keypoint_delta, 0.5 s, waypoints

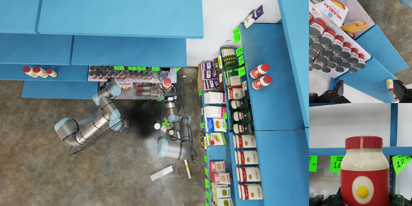R 163 1332 444, -15 0 99, 99 0 15, 70. L -359 1323 438, -49 76 42, -65 0 -76, 87. Camera 1656, 5 98 20, 100 -5 0

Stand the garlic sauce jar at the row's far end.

R451518468513499494431500494 L500500500497499497503499504
